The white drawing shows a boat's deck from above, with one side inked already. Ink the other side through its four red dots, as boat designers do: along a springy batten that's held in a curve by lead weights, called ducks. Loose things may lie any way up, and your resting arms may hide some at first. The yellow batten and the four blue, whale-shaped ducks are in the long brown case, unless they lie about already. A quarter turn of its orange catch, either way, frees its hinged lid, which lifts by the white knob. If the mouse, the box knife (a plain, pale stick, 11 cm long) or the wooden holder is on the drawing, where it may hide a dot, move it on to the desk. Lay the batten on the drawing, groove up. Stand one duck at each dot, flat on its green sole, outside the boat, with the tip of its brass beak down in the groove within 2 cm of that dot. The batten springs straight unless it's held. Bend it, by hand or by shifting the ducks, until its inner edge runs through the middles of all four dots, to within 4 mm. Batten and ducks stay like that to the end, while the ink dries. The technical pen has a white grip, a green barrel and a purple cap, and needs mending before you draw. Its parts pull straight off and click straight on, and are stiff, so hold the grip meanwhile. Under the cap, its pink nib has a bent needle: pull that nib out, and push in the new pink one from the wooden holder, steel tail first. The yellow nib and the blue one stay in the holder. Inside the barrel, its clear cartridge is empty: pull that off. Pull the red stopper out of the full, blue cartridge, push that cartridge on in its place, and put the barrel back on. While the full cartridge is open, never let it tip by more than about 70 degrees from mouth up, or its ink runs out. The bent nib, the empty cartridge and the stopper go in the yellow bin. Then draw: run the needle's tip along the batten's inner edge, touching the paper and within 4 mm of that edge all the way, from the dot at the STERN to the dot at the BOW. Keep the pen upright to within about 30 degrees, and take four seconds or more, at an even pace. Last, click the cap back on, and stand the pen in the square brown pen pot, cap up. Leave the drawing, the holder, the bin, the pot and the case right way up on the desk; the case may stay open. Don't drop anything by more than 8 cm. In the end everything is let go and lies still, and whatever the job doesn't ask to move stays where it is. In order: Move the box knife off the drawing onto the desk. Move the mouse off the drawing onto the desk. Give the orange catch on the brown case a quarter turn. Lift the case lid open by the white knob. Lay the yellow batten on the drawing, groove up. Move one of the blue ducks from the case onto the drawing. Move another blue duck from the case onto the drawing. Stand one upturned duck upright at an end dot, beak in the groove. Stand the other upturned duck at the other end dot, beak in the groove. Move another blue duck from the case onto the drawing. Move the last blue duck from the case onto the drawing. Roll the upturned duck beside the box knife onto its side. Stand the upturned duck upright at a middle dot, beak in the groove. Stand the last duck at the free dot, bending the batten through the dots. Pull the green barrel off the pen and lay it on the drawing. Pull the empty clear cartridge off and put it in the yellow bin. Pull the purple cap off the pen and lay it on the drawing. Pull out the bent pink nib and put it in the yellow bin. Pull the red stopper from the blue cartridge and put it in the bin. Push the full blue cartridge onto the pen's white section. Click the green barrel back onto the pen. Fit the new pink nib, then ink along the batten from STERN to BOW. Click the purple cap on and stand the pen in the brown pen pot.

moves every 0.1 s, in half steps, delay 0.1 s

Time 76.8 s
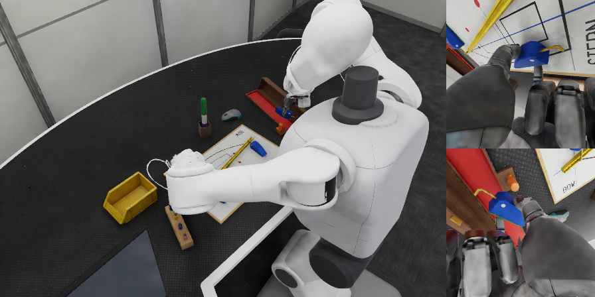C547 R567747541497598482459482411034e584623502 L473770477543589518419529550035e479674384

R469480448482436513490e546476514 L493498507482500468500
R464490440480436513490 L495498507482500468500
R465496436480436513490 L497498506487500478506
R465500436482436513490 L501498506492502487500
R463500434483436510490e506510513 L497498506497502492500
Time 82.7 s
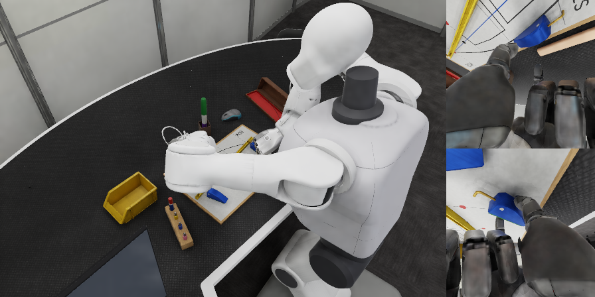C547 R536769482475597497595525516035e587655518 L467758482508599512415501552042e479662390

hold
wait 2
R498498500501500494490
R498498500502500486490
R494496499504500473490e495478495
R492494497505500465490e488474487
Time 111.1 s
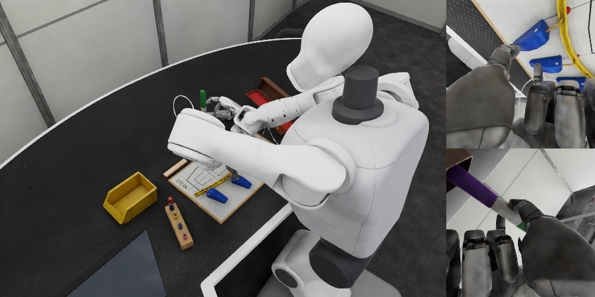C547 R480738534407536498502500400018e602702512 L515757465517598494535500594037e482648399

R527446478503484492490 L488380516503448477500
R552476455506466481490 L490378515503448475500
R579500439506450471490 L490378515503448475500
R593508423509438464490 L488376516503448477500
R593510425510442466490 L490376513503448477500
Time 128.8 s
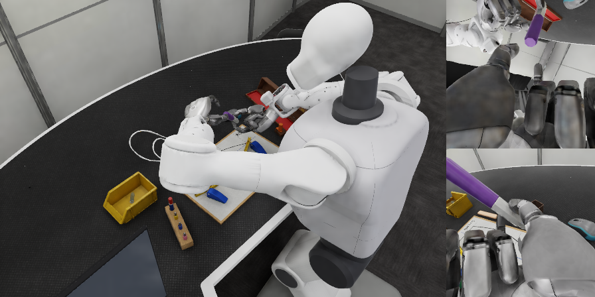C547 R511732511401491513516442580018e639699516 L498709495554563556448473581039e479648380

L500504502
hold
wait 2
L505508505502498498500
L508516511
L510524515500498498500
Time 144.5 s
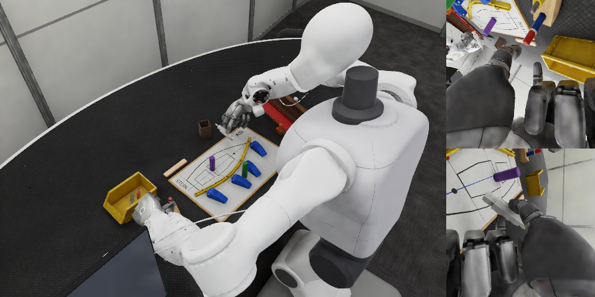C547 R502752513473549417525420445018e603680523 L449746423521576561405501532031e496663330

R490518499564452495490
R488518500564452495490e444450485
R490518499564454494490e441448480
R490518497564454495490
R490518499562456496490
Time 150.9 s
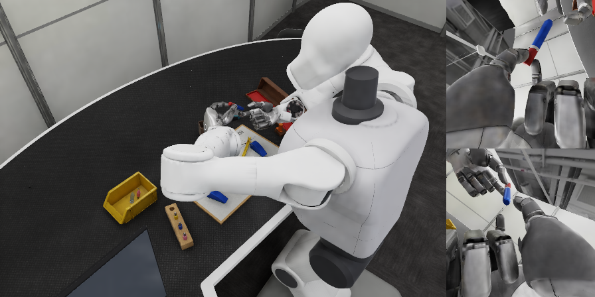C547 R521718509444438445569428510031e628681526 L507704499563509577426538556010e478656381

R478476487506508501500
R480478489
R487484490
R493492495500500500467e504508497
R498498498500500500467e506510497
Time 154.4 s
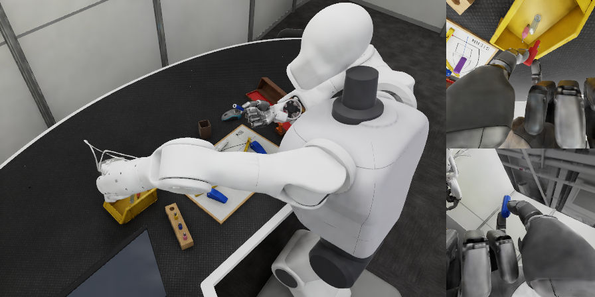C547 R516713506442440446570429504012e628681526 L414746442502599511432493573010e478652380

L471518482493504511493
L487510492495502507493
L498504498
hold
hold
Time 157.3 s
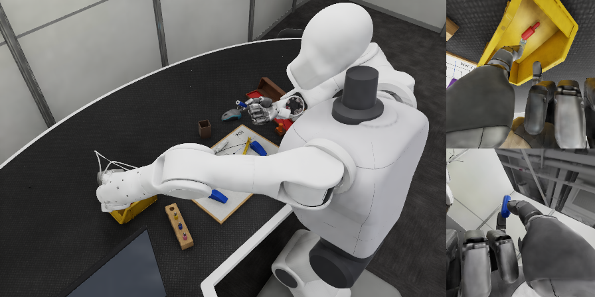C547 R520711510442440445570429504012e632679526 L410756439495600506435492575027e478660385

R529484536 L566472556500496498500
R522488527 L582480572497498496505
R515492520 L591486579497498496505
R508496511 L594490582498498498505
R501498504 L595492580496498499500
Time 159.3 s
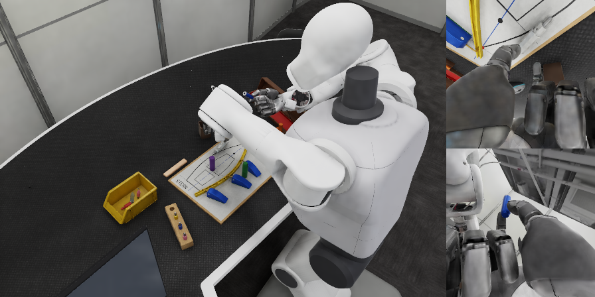C547 R526708517442440446570429504012e638676526 L497759512504600497427505568033e500654430

L504502501
hold
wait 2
L500516502
L500530502
L502544500500500498500
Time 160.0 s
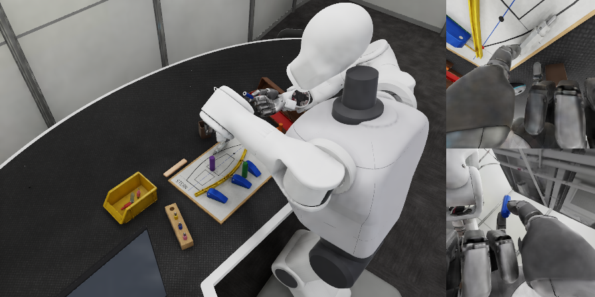C547 R526708517442440446570429504012e638676526 L498762512504600497426505568033e501656431

L500552502
L502544502
L504530499
L502514500502500500465
L502502502502500500465e493510493
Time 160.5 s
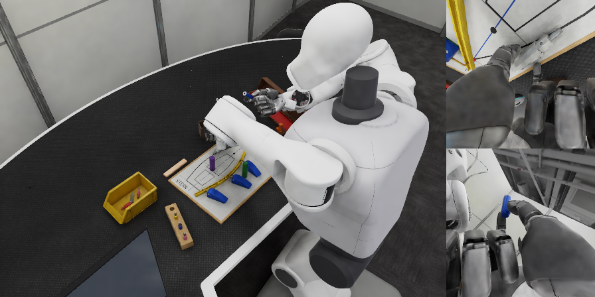C547 R526708517442440446570429504012e638676526 L498772512505600497426506567025e503665433

L500500500500500500486e493506495
L498502498498500500486
L500500500500500500486
hold
hold
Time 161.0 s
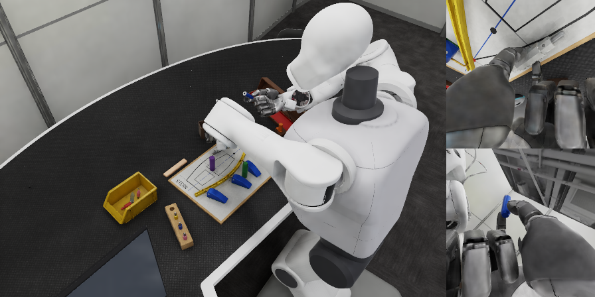C547 R526708517442440446570429504012e638676526 L498773513505600497426506567017e502665432

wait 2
L500486500
L500474500
L498448502502500498490
L498428500501498494490
L494422501514488466490
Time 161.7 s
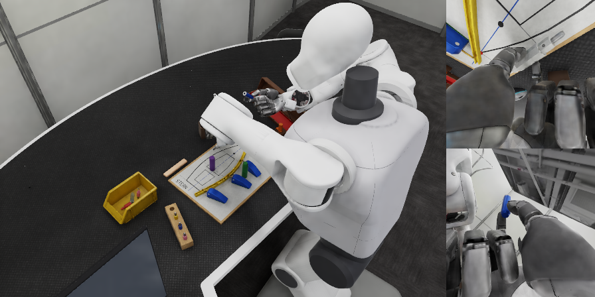C547 R526708517442440446570429504012e638676526 L499764512507600497427507567017e499660429

L498426500526480440490
L492426497529476432490
L494424499529476428490
L496426497529476428490
L496426497529476428490
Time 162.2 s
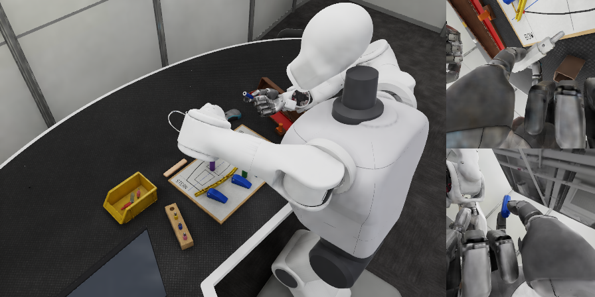C547 R526708517442440446570429504012e638676525 L499743513559577525428536558017e486658410

R500506498494502499491 L496422497531472429490
R499512494488504498491 L497418496531468433490
R496524486471508496491 L497416496535458443490
R491532481459510495491 L497414496536448449490
R491540475453512494491 L495416495534450453490
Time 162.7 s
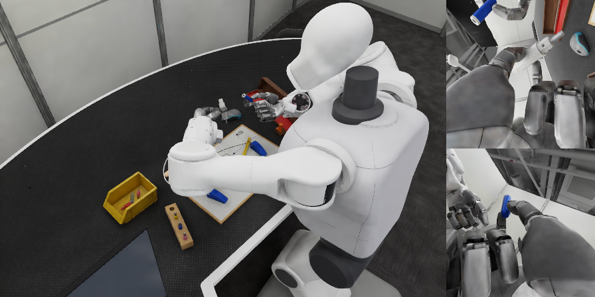C547 R525712516438433459569429512012e637679525 L500719513574516565440560553017e480668392

R492542473447514493491 L497420496532452455490
R487526480461510495491 L499434496525460462490
R482508488477506497491 L499448496520470471490
R483496496490504497491 L500464498514480482490
R486488500 L502480500509486489490
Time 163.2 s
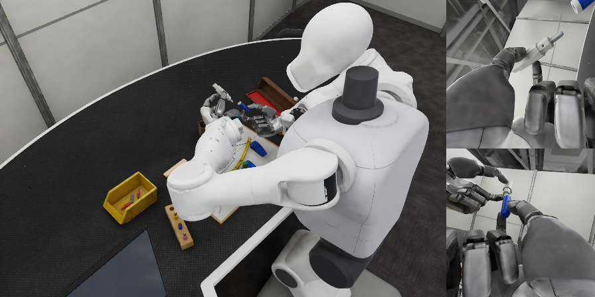C547 R522719511432427489568433530012e632685524 L499700512544475586444568548017e480678383

R492492503 L500490500505492493490
hold
hold
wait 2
R496496499496498499491
R494492499492496497491
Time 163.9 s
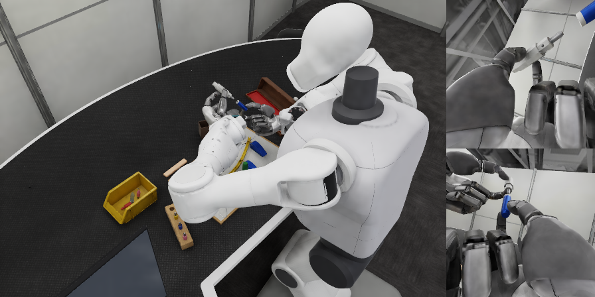C547 R520717511432427490567433531012e632684524 L499698512538471588445569547017e481680383

R494490499490496497491
R494492499488496498491
R494492499490498497491
R494492501492498497491
R492492501
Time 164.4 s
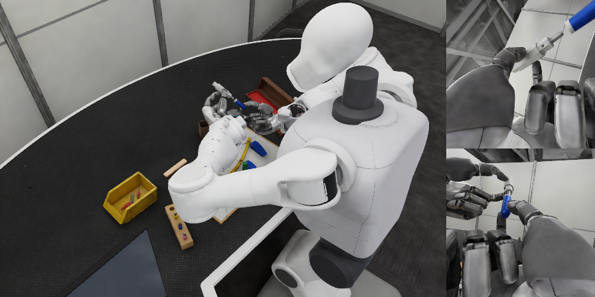C547 R518715510430428496565435540012e632683525 L499698512538471588445569547017e481680383

R490490503
R490490501
R490492501
R490492501
R492492501
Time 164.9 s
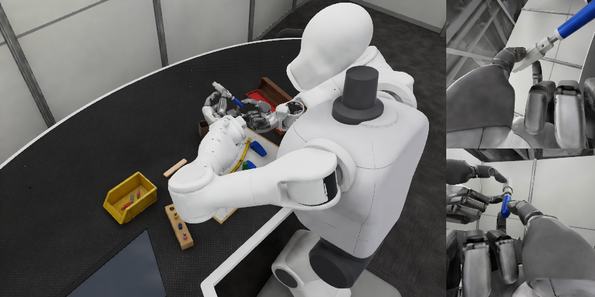C547 R516713511430429496564435541012e631682525 L499698512538471588445569547017e481680383

R492494501
R492492501
R494494501
R496496501
hold
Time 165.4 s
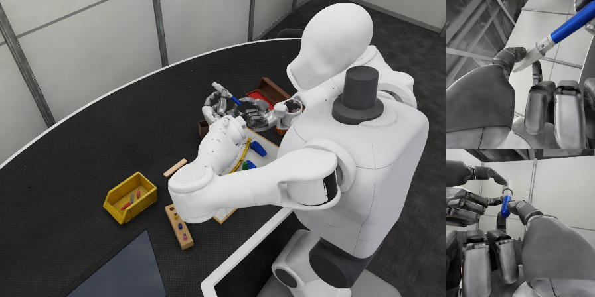C547 R514712511430429496564435541012e630682525 L498698512538471588445569547017e481680383

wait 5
R498498500500500500526
R498498500500500500526
R500498500500500500517
hold
hold
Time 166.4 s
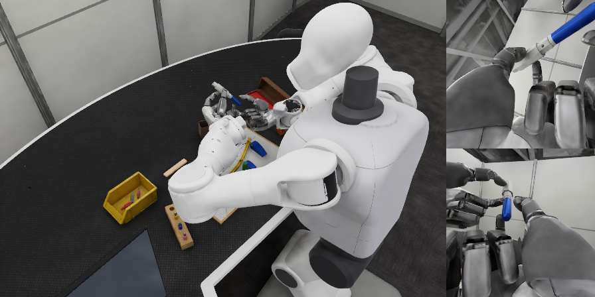C547 R514711511430429496564435541032e630682525 L499698512538471588445569547017e481680383

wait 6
R508508497
R518516496
R527526492506494503500
R533532488515490504500
R520530481534474510500 L491496493
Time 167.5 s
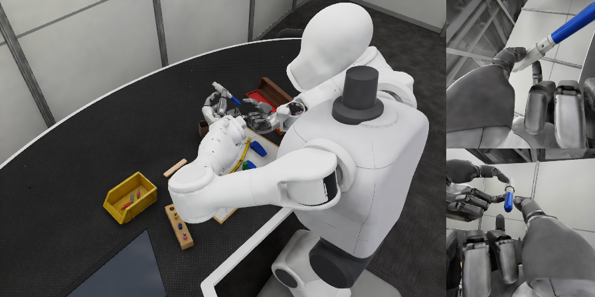C547 R518715510431428491564434540032e631683525 L499698512538471588445569547017e481680383

R505524477550460515500 L480492485
R500522472557454517505 L466488474
R500522472559452518505 L459486467
R500522472559454518505 L455486466
R500524472559454518500 L457486465
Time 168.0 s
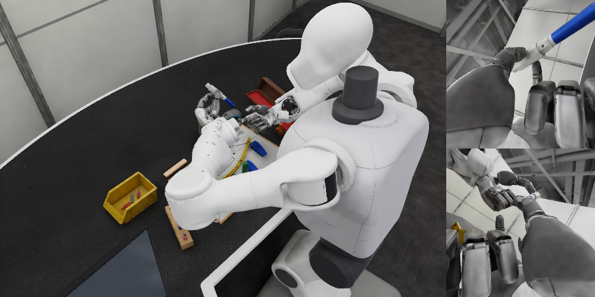C547 R520722503457439433560425529036e622684525 L491695506538471588445569547017e480677376

R498522472559452518500 L466488472
R498520472559452516500 L475492479
R498520472559454518500 L488496489
R498522472559454518500 L496498499
R500522472557454521506
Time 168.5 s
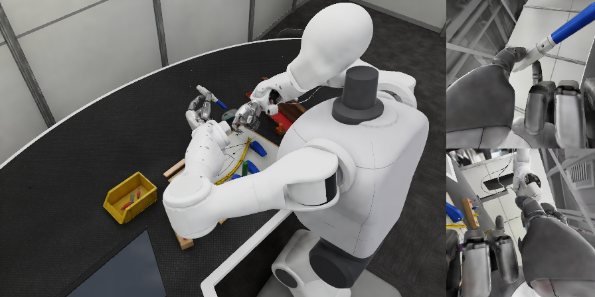C547 R519728496503487401563424512038e608681524 L485693501538471588445569547017e480674370

R500520472557456523506
R498520472559464531500
R498520472558466539500
R501522474558466539500
R501522474558468539500
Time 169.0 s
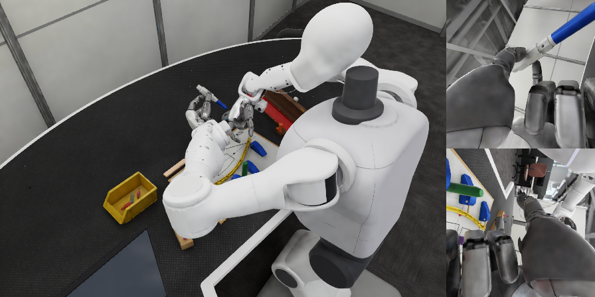C547 R519734487533548419581442499042e601674524 L485693501538471588445569547017e480674370

R501522474560468538500
R501522474560468538500
R501522474558468539500
R503522473558468539500
R501520476553470537500
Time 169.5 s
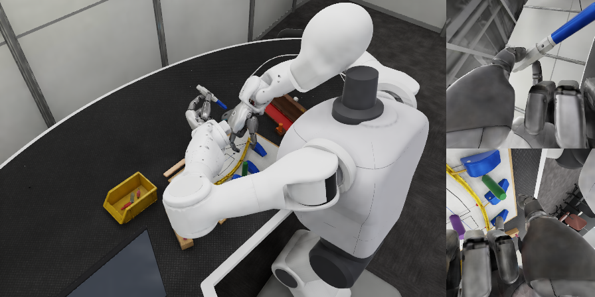C547 R520740479524593471597476504042e603665525 L485693501538471588445569547017e480674370

R501518476551470534500
R501516480542476527500
R500514484531482522500
R500510488522486517500
R501506492515490510500
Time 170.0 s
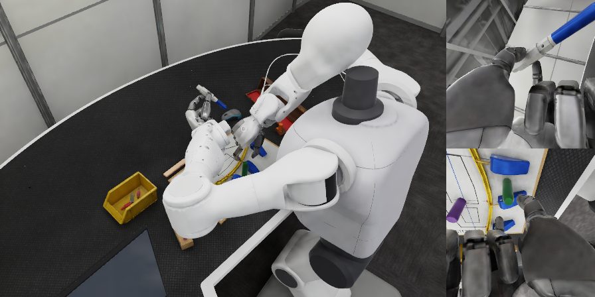C547 R521745473499599513598498521042e601661525 L485693501538471588445569547017e480674370

R499502496509496505500
hold
hold
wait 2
R500512500
R500526500
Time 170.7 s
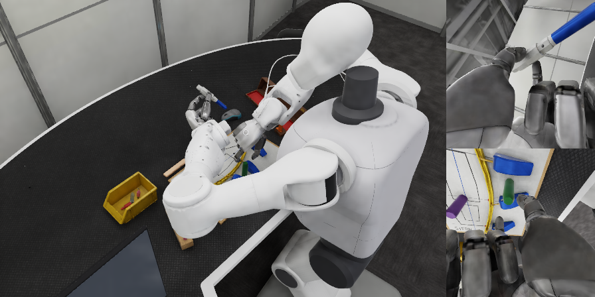C547 R521746472495598518597500524042e599662524 L485693501538471588445569547017e480674370

R500536500
R500542500
R500536500
R500526498
R500514498500500498460
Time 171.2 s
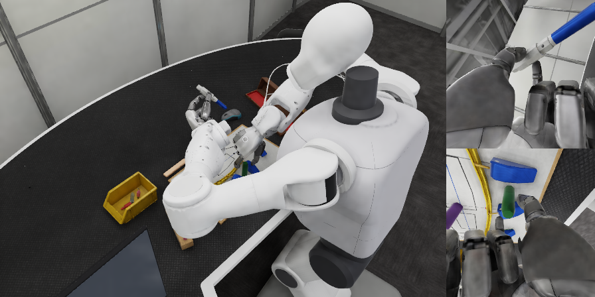C547 R521756472495598518597500524042e597666523 L485693501538471588445569547017e480674370

R500504500500500498460
R502500500500500500484
R502500500500500500484
R500500500500500500484
hold
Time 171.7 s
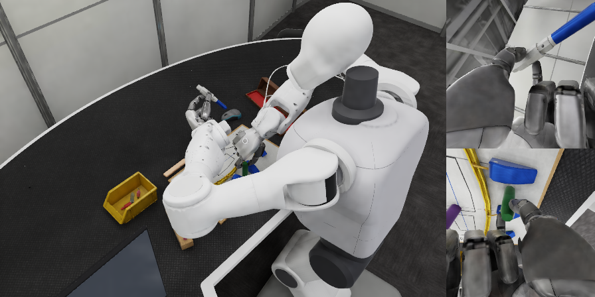C547 R521757472496598518597500524019e597666523 L485693501538471588445569547017e480674370

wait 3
R500488500
R500476500
R500452500
R500432502
R501442508485508492490
R504458512467514482490
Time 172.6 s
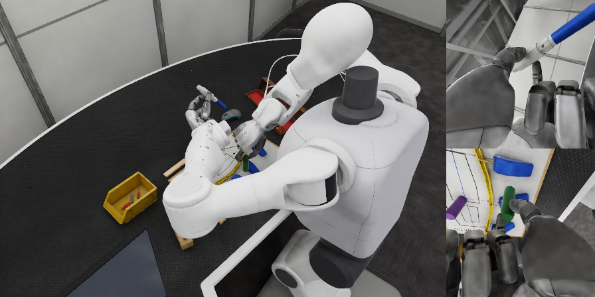C547 R521745472497599516597499523019e600661524 L485693501538471588445569547017e480674370

R507472519452522474490
R507484525441528468490
R510488527437528466490
R509488525437528466490
R509488525439528466490
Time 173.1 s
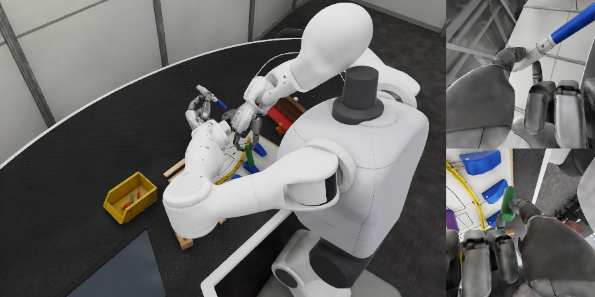C547 R523738479523590463597478506019e606664526 L485693501538471588445569547017e480674370

R509488523439528466490
R509488523437528466490 L507500505
R509488523437528466490 L514502512
R509488523437528464490 L530502526498502502490
R509488523437528466490 L543502539499502504490
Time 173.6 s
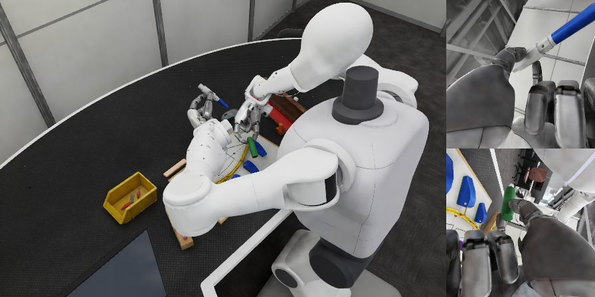C547 R525735486528541413585448503019e607675525 L487693503539471588445569547017e480674372

R509490523437530470490e525558491 L545500538499500504490
R509490523438534474490e537556491 L541502535
R512490527438540476490 L529502524500500502490
R512488527439542480490 L518500516
R513490524439542480490 L507500507
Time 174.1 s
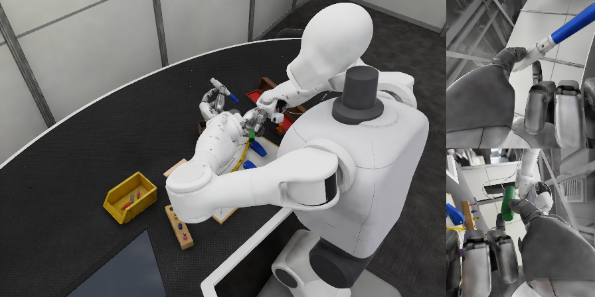C547 R527732494498477403573433514019e615687523 L497693512540473588443568546017e480677382

R511490525439542480490
R512490527441542480490
R511490525441542480490
R511490525439542480490
R511490525439542480490
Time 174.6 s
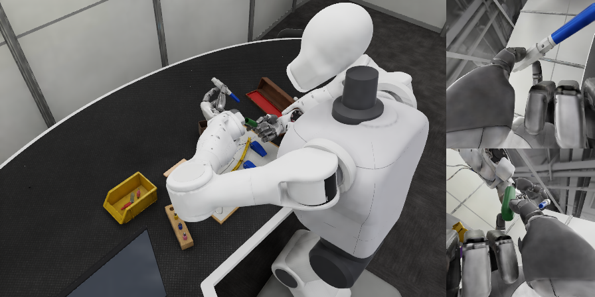C547 R530729501455433441568431526019e629690522 L498693512540473588443567547017e480677383

R511490523445538481490e551502491
R511490521450536485490e545500492
R502488516464526489490
R493484511477516491490
R487482508487508496490
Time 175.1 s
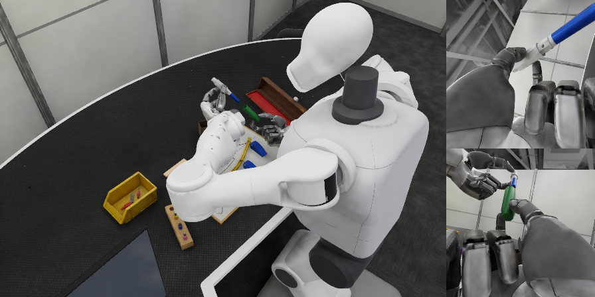C547 R532726506433426492568436535019e639689521 L498693512540473588443567547017e480677383

R485486506
R492492501
hold
hold
hold
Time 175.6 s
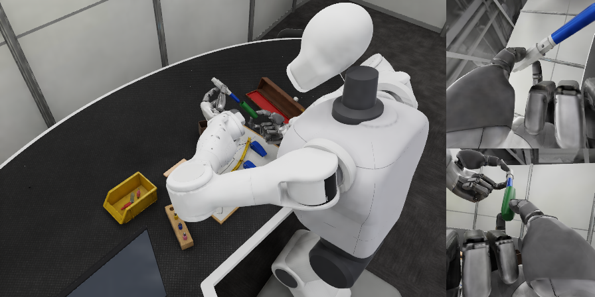C547 R530724507433426497568436536019e639688522 L498693512540473588443567547017e480677383

hold
R496498503500496500490
R493494505500492500490
R491492505500490500490
R491492505500490500490
R490490503
R488488502
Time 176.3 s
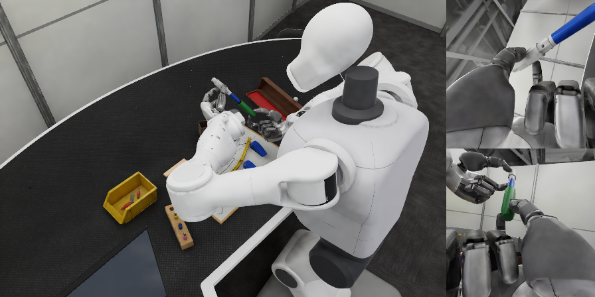C547 R528723508433427492565436541019e638687522 L498693512540473588443567547017e480677383

R482482502
R476476503
R472472504
R468470504
R476476503
